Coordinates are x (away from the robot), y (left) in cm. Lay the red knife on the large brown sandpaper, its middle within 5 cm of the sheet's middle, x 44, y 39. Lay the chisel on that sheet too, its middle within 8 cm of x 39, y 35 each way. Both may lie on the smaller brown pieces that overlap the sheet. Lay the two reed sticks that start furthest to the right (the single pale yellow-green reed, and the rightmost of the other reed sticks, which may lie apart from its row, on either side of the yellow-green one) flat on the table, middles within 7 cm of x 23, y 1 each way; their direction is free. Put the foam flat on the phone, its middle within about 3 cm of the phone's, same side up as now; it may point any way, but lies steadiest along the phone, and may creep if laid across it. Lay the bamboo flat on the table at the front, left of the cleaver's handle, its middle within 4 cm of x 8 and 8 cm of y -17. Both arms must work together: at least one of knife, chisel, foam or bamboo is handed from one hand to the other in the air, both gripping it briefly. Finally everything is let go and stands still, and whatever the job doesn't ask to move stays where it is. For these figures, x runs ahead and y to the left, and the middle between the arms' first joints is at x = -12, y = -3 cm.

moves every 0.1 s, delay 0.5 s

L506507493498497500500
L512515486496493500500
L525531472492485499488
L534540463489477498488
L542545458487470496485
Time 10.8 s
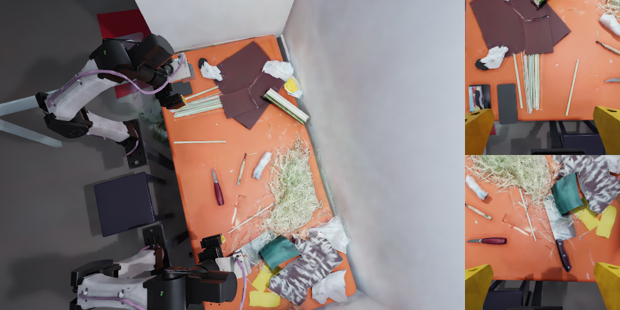C579 R495693213545588513527500404094 L457693343542590512526501403094

L547544460487465495491
L551547462487462495487
L552549462487461495491
L551549461487461494486
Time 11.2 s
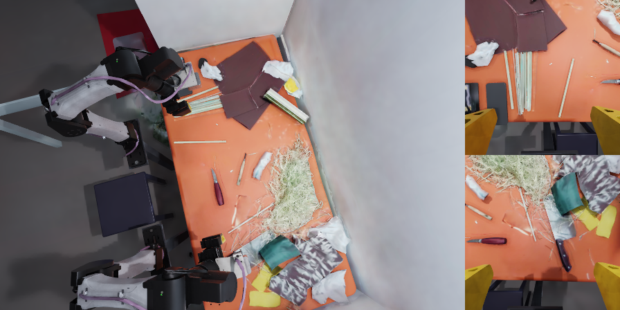C579 R495693213545588513527500404094 L461701336539592509529497404087

L551548460486461494490
L551548459486461494487
L551550458486462495491
L550549457487463495487
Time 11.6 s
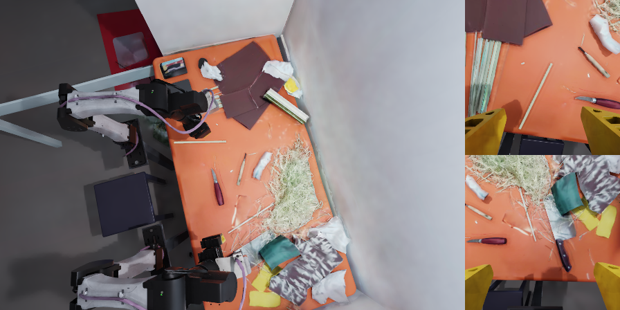C579 R495693213545588513527500404094 L473718319536593507552486416069

L552544457487464494491
L548539462490470494493
L542539467492476495500
L529531478496484496500
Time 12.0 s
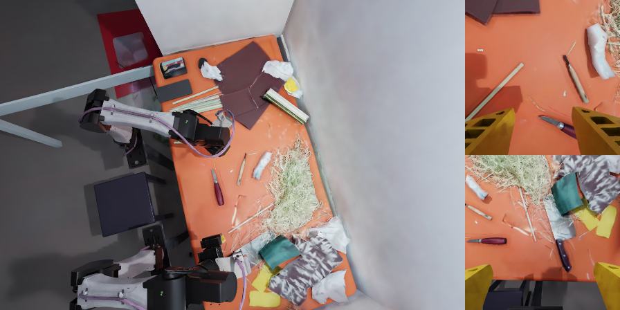C579 R495693213545588513527500404094 L488736304534594507576477438052

L520524486498489497500
L512511495500493498500
L509502499501495498500
L505499501501497499500
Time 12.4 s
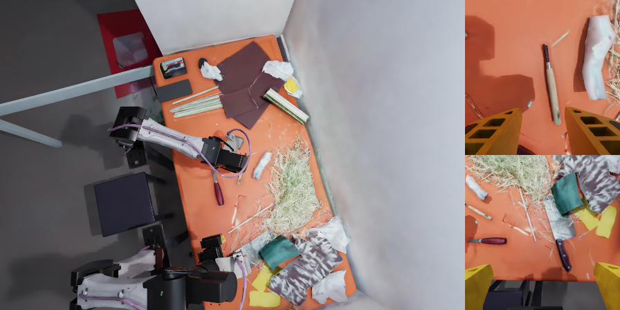C579 R495693213545588513527500404094 L502754289533594506589471465040

L502501501
L501502501
L501502502
L500502502
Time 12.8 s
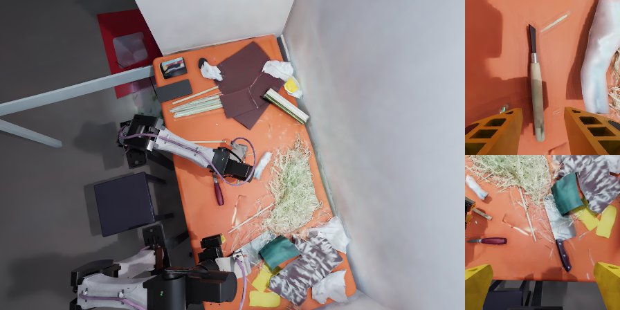C579 R495693213545588513527500404094 L507761284534594506591468475040

L498503502
L496503501
L497502501
L498501500
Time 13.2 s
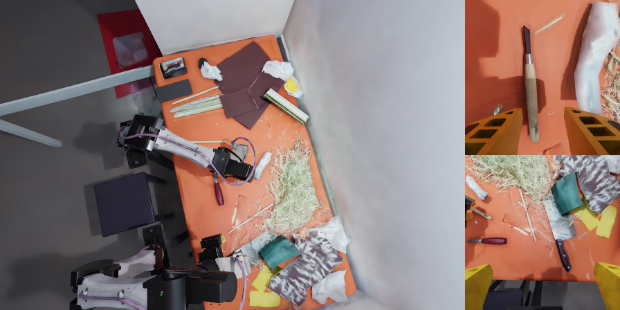C579 R495693213545588513527500404094 L508761284536593506591466476040

hold
hold
hold
L500505497
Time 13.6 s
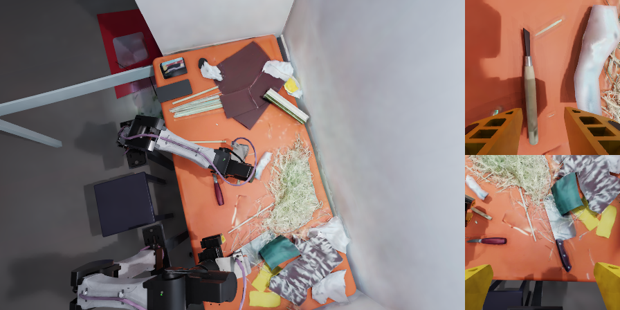C579 R495693213545588513527500404094 L508761284535593507592467477040

L500510495
L499519495
L500525496
L500524499
L499522501
L499516501
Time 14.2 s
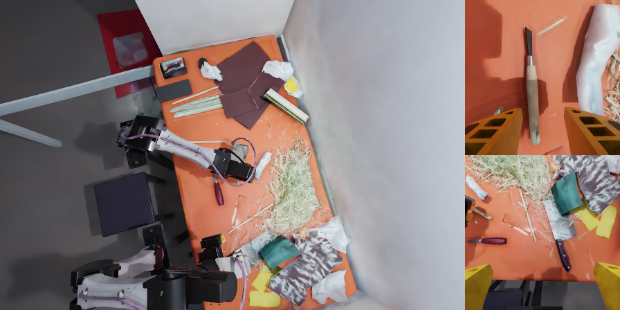C579 R495693213545588513527500404094 L508762284534594508592468477040

L500512501
L498512501
L496512502
L495512502
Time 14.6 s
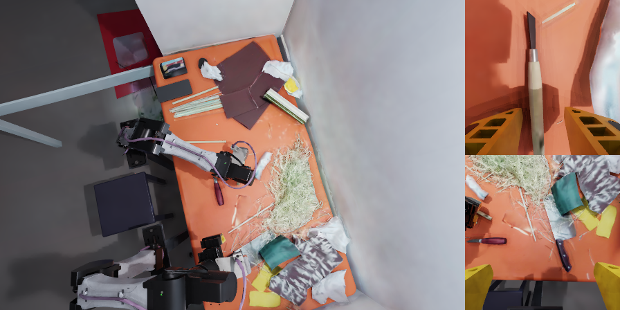C579 R495693213545588513527500404094 L508768283534594508592469476040

L495512502
L495512502
L495512502
L495512502
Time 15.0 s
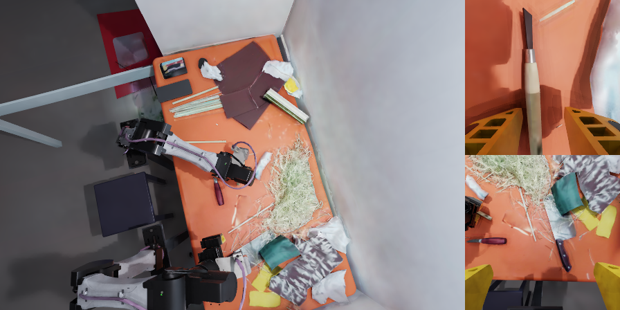C579 R495693213545588513527500404094 L509768282536593507591467476039

L494512502
L494512501
L494512501
L494512501
L494512501
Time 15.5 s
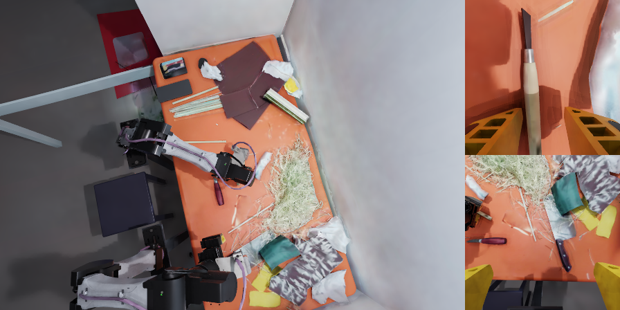C579 R495693213545588513527500404094 L509768282536593508591466476039

L494512501
L494509501499501502461
L494506501499501502461
L495503500499501502484
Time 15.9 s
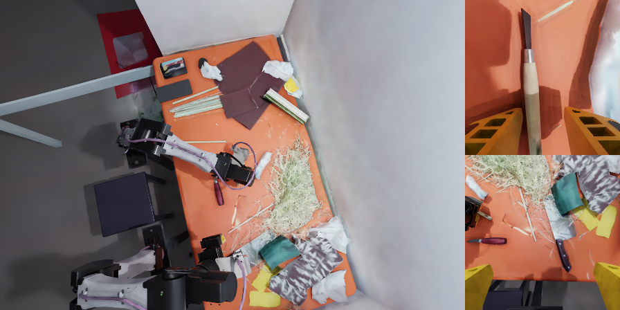C579 R495693213545588513527500404094 L509768282536593508591466476039

L495503500499501502490
L495503500499501502490
L496503500499501502490
L495503500
L495503500
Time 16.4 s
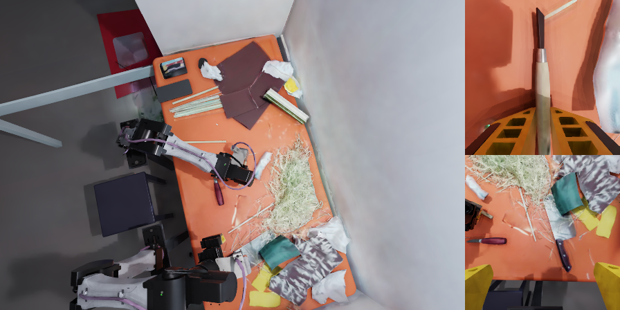C579 R495693213545588513527500404094 L509769283536593508591467476012

L495498500
L496492500
L496475500
L497457499
L498450500
L503444499499500497490
L504453499499500495490
L503465500499500496490
L502475500499500497490
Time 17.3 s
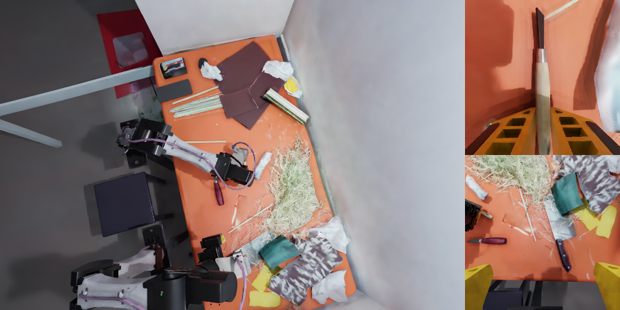C579 R495693213545588513527500404094 L508769283534594508592469476012

L504477500499500496490
L507477499499500495490
L508476498498500494490
L508477498498500494490
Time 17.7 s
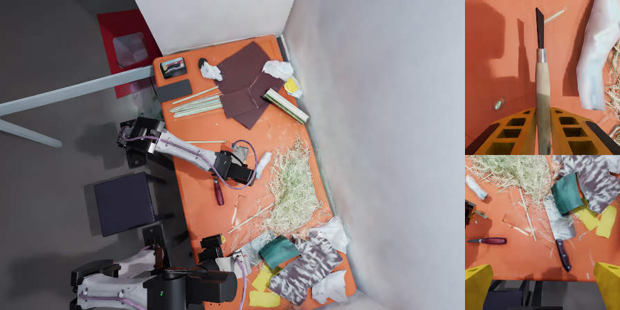C579 R495693213545588513527500404094 L507761282532594508592471476012

L506481499499500495490
L504490500
hold
L499505501
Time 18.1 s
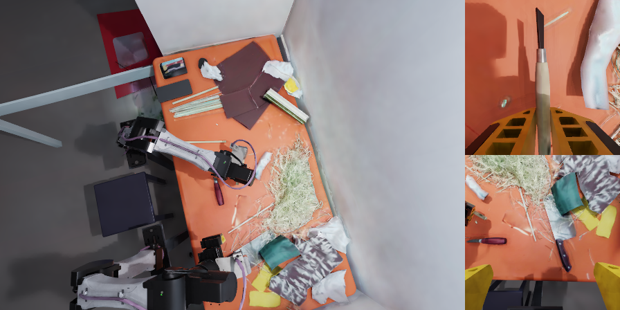C579 R495693213545588513527500404094 L506760283531595509593472475012

L499505501
L499505501
L499505501
L499505501
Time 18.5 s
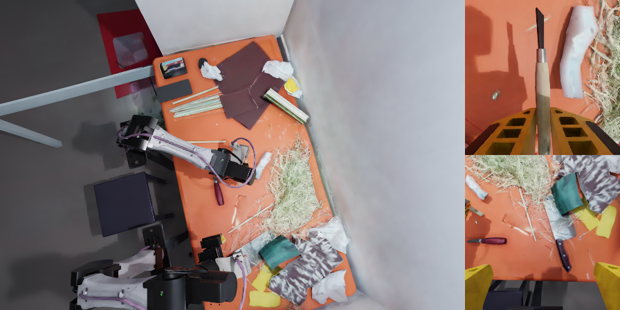C579 R495693213545588513527500404094 L508753282536593507591466476012

L499505501
L499505501
L499504501
L499504501
L498500510500502502490
L498495519500504502490
L496489543500509502490
L494483561499514503490
L493480573498519501490
L496480575497523499490
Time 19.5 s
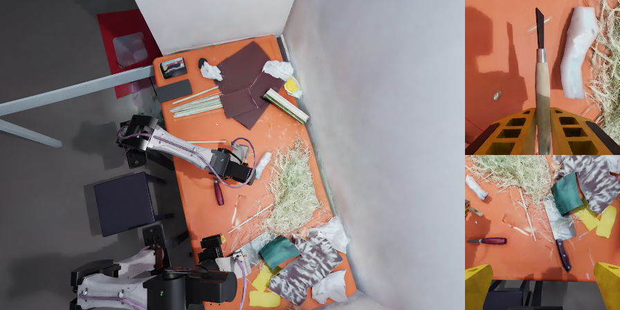C579 R495693213545588513527500404094 L508753282536593507591467476012

L495487571497526498490
L496492568497529498490
L497494567497530498490
L498494567497530497490
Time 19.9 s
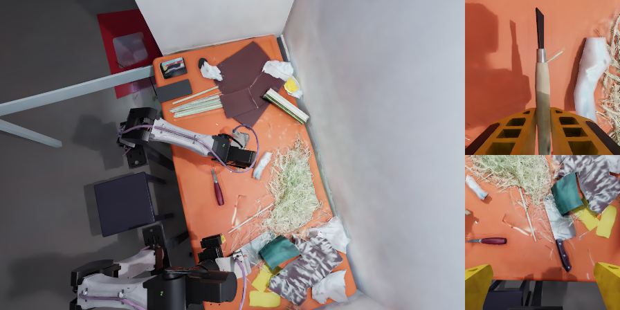C579 R495693213545588513527500404094 L507754298531595507591472471012

L501494568497530496490
L501499568497531497490
L498502567497531498490
L497502567496530498490
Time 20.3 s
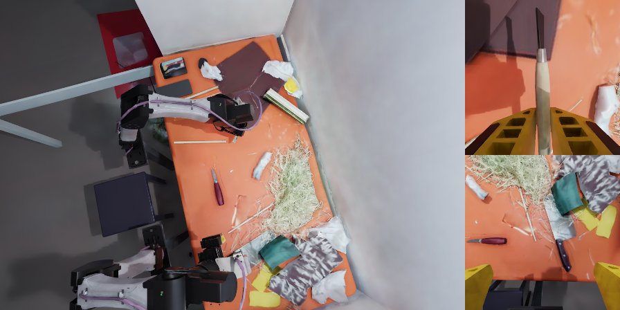C579 R495693213545588513527500404094 L505752327530595501586473457012

L496507559496527498490
L495511552495524498490
L493523530494519499490
L495530514494514499490
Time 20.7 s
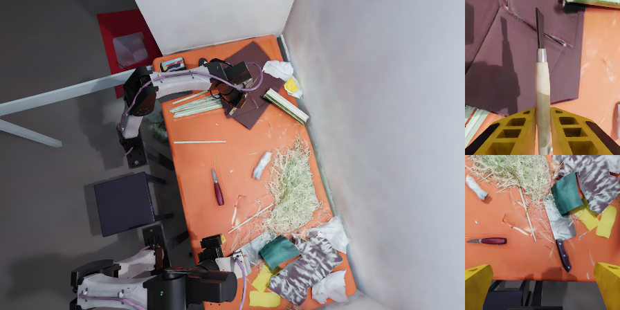C579 R495693213545588513527500404094 L504750355531595494574472439012

L497531498494510499490
L503527492495507498490
L505520492495504497490
L507515494496503496490
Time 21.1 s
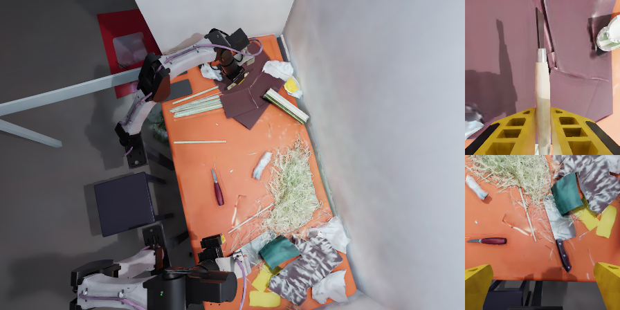C579 R495693213545588513527500404094 L504753381531594489560471426012

L508510494496502496490
L507507494497502496490
L506506494496501496517
L505506494496501497517
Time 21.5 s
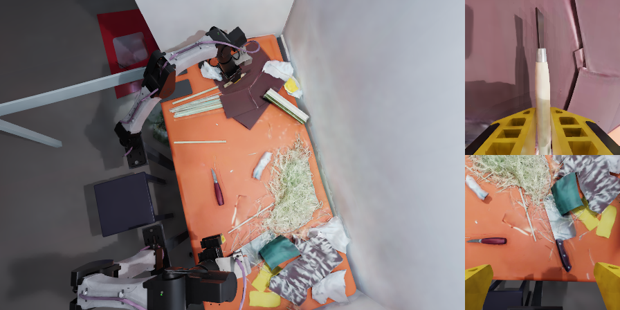C579 R495693213545588513527500404094 L501762384527595484555471422012

L506503494496501497514
L506502494496501497500
L505503495497501497500
L504503497498501498500
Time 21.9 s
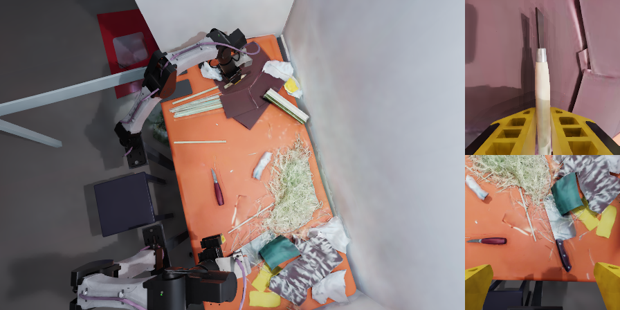C579 R495693213545588513527500404094 L501764384528595484554471421013

L502503498
L501503498
hold
hold
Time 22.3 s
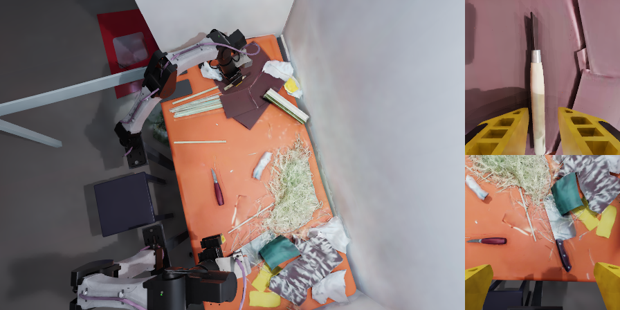C579 R495693213545588513527500404094 L502764383529594482554468422028

hold
hold
hold
hold
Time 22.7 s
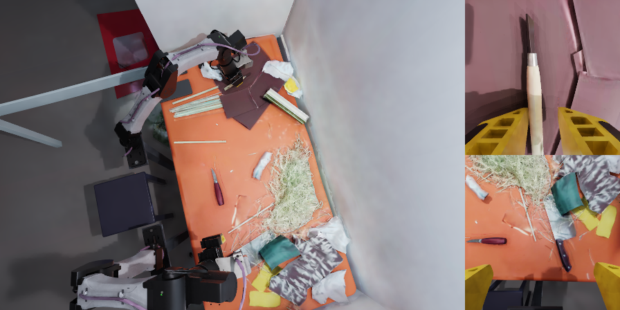C579 R495693213545588513527500404094 L503765382530593480553466422028

hold
hold
L499492501
L499484501
L499468496501502500500
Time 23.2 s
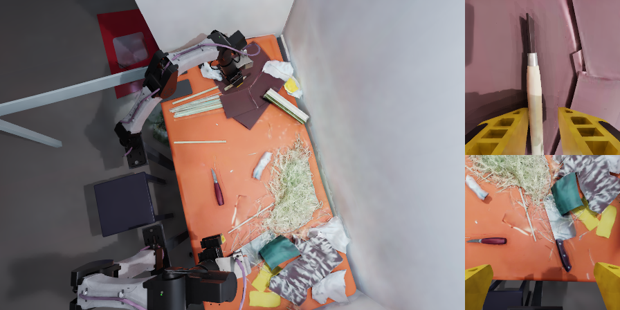C579 R495693213545588513527500404094 L503765382530593480552466422028

L499454491501504499500
L494453468502514498500
L489453448503523497500
L485460427504533494506
L486464419505538491506
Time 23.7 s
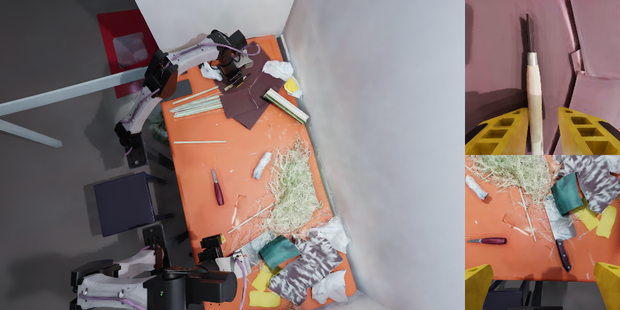C579 R495693213545588513527500404094 L503764382530593480552466422028

L488474418505541488506
L491481422505541485500
L492484424505541483505
L493484424504541481500
